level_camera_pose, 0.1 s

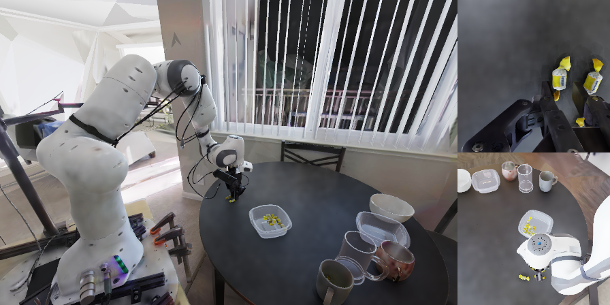R 27 630 819, -1 100 -1, -69 0 72, 27. Camera 663, 0 41 91, 100 1 0
R507658455499600499431500572027

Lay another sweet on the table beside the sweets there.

R505654452500600500431500572027
